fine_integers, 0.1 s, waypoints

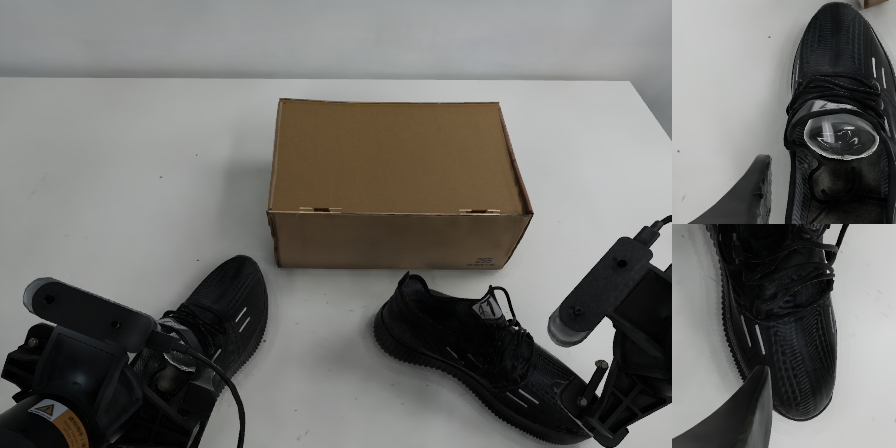R 195 -207 167, 46 -1 -89, 62 -72 33, 100. L 188 194 159, 68 -8 -73, -32 -93 -18, 99. Camera 19 38 564, 62 -2 -78, -1 -100 1
19474,-20661,16672,26715,10796,6378,9963,18806,19435,15859,-28163,5693,-11269,9935

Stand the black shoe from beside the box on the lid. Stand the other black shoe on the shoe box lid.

17477,-17540,16175,24732,13447,8961,9980,18830,19433,15783,-28150,5652,-11205,9957
